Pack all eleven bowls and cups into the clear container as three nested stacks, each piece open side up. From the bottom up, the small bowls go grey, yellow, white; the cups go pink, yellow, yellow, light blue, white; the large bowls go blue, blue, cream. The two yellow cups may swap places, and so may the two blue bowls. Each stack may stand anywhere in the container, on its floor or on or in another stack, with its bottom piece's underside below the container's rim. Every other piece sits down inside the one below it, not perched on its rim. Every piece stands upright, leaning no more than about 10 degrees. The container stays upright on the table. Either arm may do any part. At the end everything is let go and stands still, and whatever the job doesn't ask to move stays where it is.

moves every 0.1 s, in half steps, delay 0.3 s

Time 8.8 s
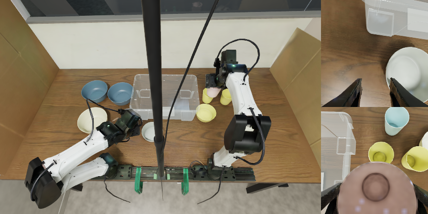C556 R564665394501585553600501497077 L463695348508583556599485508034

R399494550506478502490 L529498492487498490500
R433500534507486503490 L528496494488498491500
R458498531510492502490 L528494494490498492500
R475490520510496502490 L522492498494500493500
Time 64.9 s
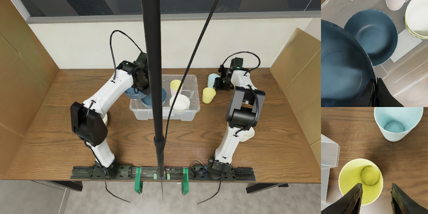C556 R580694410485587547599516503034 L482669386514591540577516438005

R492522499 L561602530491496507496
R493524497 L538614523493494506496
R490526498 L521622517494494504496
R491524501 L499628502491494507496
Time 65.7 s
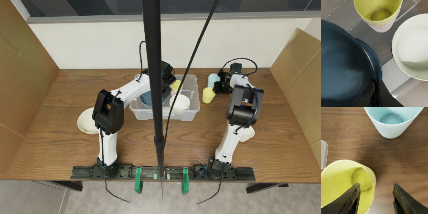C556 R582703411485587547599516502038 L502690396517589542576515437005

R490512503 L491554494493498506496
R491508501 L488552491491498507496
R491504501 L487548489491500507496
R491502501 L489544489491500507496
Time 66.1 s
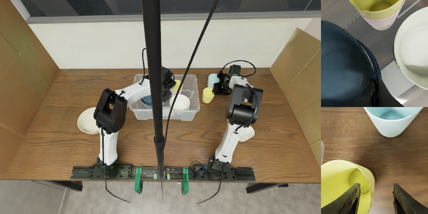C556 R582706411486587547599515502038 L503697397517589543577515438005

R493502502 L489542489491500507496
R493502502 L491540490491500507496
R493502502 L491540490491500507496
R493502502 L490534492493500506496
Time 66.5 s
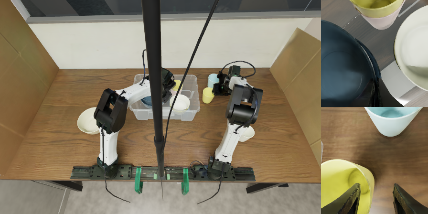C556 R582707411486587547599515502038 L503698397517589543577515438005

L492522493494500504496
L496508499
hold
hold
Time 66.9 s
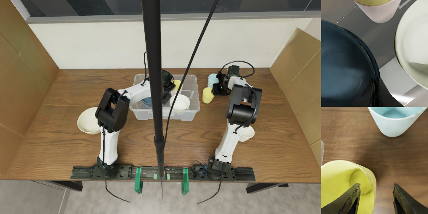C556 R581707412486587547599515502038 L502703396515590540577515438005

hold
hold
hold
R500500500500498500462 L500498500500500500523
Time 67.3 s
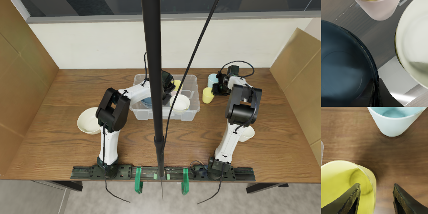C556 R581707412486587547599515502038 L502704396514591539577515438005

R500498500502498501462 L502496501500500500523
R500498500502498501487 L502496501502500501516
L501496503
L511460511507500494500
L522426520513500490500
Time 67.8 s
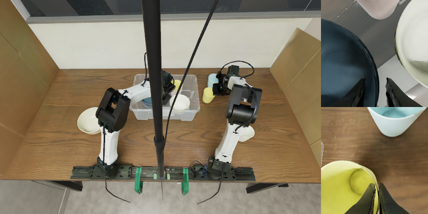C556 R581707412486587547599515502006 L501704395514591539577515437026

R502464505506500500496 L521402517513500490500
R506430513511500498496 L515390510512500492500
R507396516516500498496 L488408487506498496500
R511362521521500495496 L467420474503498497500
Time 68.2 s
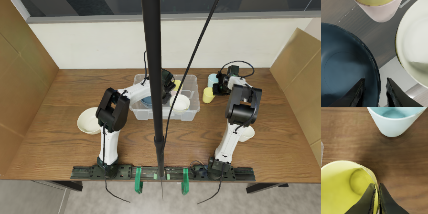C556 R581707412486587547599515502006 L502700397514591540577515438027

R511320526526500493496 L435426464503492497500
R511298521529500492496 L412432457503488497500
R506304502519498495496 L375446451501478498500
R500322485510496497496 L358456451500472500500
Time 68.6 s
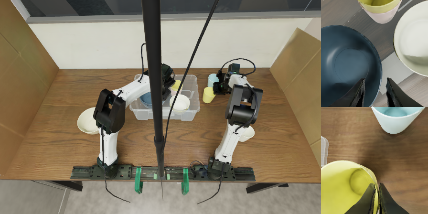C556 R580702410485588544599516501006 L500691394513591539577516438027

R491334486508494497496 L348464445498466499500
R484336492512494496496 L344468439500460500500
R466360500512494496496 L341476434500456500500
R448392501510494497496 L342482432500454500500
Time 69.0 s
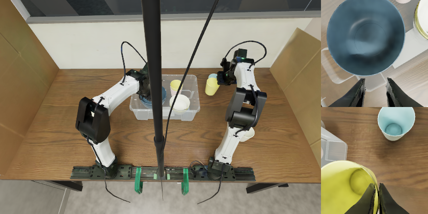C556 R580679408485589543599516502006 L480683387508592539584515447027

R421438504503494499496 L342496432497454501500
R411468502498496499496 L343508430497454501500
R397496505494500498496 L355524430495462502500
R387512509494504498496 L369536429495470502500
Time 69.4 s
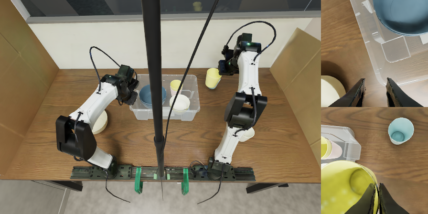C556 R573660405484588544599515507006 L453679377497592538594516469027

R396528513496508499496 L405552441495484502500
R413544513494510498496 L431560456496492500500
R448536512497514497496 L468556477499500497500
R471520514501516496496 L490550492503504497500
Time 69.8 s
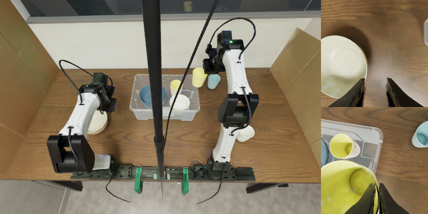C556 R557659406481589541598515512006 L429682368487593534598517492027

R492510510501514498496 L505528498504506495500
R502502505499512497496 L507514492501504496500
R507498505501508498496 L505506493
R505498504501506498496 L505504493
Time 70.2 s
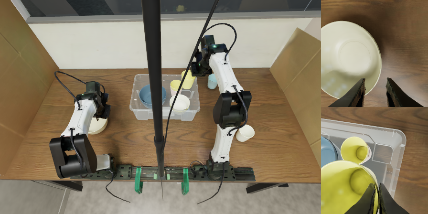C556 R543666409481590540598515511006 L420692365483593532598519497027

R506494502501506498496 L505504493
R505494504 L505504493
R503494503 L504502495
R501494503 L505500498
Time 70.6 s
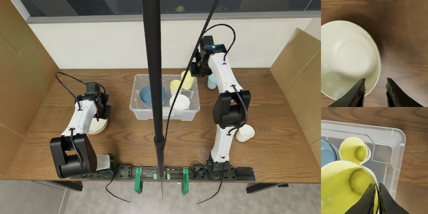C556 R543667409482590540598515508006 L420693365483593532598519497027

R499492502
R499490502
R499490502
R499492502
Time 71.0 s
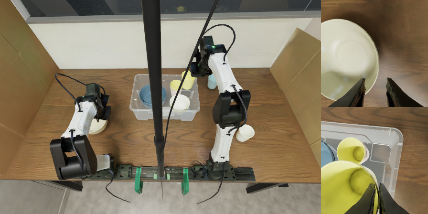C556 R543667409484590540599515506006 L420693364485593533598518496027

R499494502
hold
hold
hold
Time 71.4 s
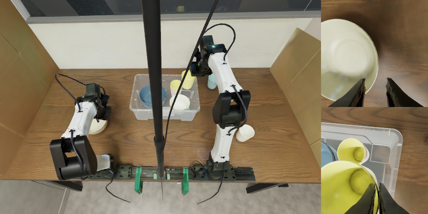C556 R543667409484590540599515506006 L421693364485593533598517496027

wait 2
R478502517503498499496 L500512500498500499509
R461504534503496499496 L498526499496500499509
R439518551 L497538501494500498505
R434530558 L498548506494500500500
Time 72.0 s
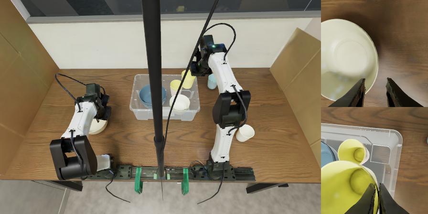C556 R543666410484590541599514506006 L420693364485593533598517496029

R449548547496504499496 L497556507492500499500
R463560533495506496496 L496560505492500499500
R488566519497508497496 L497554503494500500500
R502572507499508497496 L495546502
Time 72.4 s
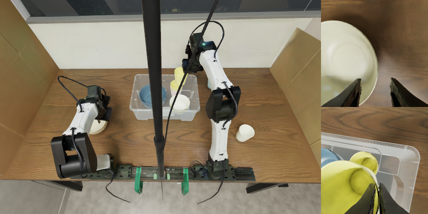C556 R533669418483590541598514510006 L420698366485593534598517496036

R511590494496506499496 L496536500
R515586484496504499496 L496530500496500499500
R511548489 L494526498
R509516493506502500496 L494524498
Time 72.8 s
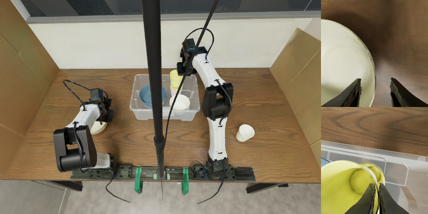C556 R529681423484590541599513508006 L420705367485593534598517496036

R509502495506502500496 L497522497
R510502491 L497522497
R511502489 L497518497
R511500487 L497516497
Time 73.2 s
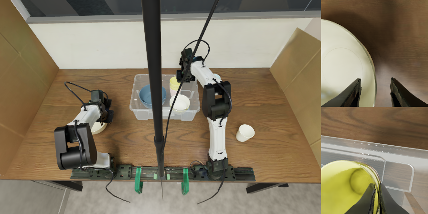C556 R529693423485590540599513508006 L419707368485592535598517496036

R511500487 L498512495
R511500487 L498512495
R511500487 L498512495
R511500487 L498512495
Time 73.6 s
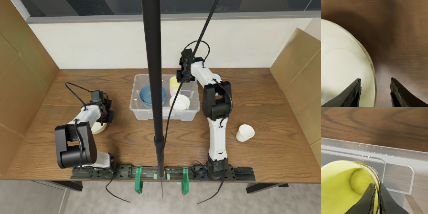C556 R529693424485590542599513508006 L419709368485593535598517496036

R509500488 L499510497
R508500490 L499506497
R505500493
R503500497
hold
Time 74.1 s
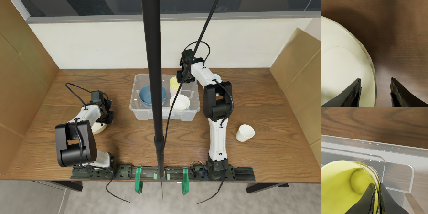C556 R529693423485589542599513508006 L419710367486593533599517496036

hold
R503500499500502500527 L500500500502500501464
R503500499500502500527 L500500500502500501464
R502498501500500500517 L500498500502500501488
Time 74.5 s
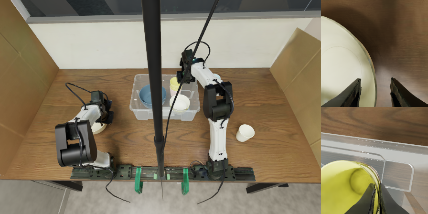C556 R529693422485590542599513508006 L419710367486593533599517496036

R499490504
R499468514507500503500
R499444525511500504500
R499426530513500505500 L499464514508500501496
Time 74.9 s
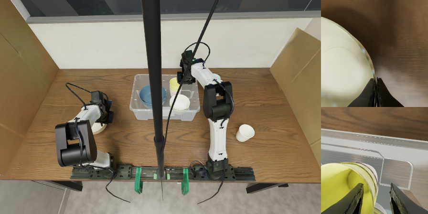C556 R530694421486590541599512507031 L419710367486593533598517496005

R500418534516500504500 L495432530516500504496
R506430524509500504500 L493398540520500504496
R508438518506500502500 L489368556526498506496
R521454519504502501500 L497354546522506504496
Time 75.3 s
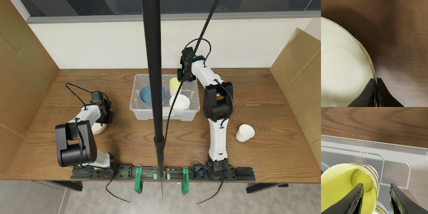C556 R529688422486589542599512507031 L419710367486594532599517495005

R529474518501502503500 L503352531516512504496
R554500517498504499500 L524364520506522502496
R571512517496504499500 L541376516501528503496
R591518525500506496500 L567386526504534501496
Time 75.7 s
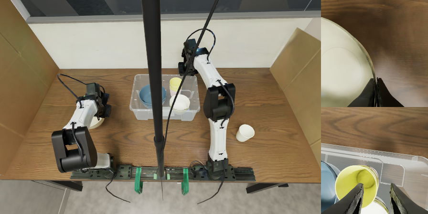C556 R531677423486588545599513506031 L419695369486592536598517495005

R606522531504508495500 L587394536504538501496
R616528539509512493500 L611410546504542500496
R621540541510514491500 L627424550504544500496
R621554537511516489500 L642446554504544500496
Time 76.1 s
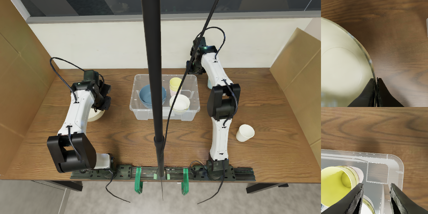C556 R544676424491589545599511499031 L426677369491594534597516481005

R621560537511518487500 L651462553503540499496
R614570527507516488500 L652480551503534499496
R606566526505516487500 L646490551503530499496
R583570524502510490500 L625496547504522500496
